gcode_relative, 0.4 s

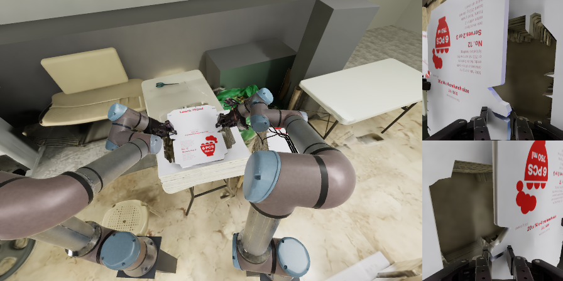R 597 -48 231, 12 64 -76, -19 76 62, 29. L 534 205 230, 28 -56 -78, -19 76 -62, 34. Camera -74 -39 958, 62 4 -79, 3 -100 -2

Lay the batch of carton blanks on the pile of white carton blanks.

T1 G91 G1 X2.4 Y-18.6 Z-0.3 A0.0 B0.0 C-0.4 S0.2
T2 G91 G1 X4.1 Y-18.5 Z-0.1 A0.0 B0.0 C-0.4 S0.2
